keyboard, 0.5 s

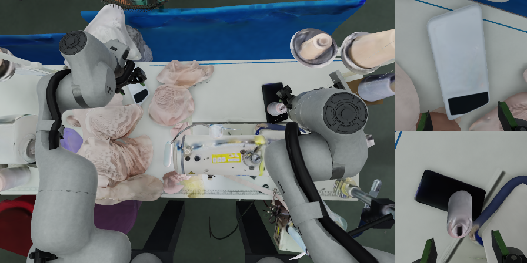R 239 734 33, 6 100 7, 60 2 -80, 66. L -297 850 115, 6 98 -18, 92 1 39, 78. Camera 909, -6 100 -6, 100 6 0

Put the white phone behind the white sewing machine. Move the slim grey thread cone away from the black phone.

R> a2 f15 w2 k2 e3 j1 x1 L> d2 f16 w1 k1 q1 x1
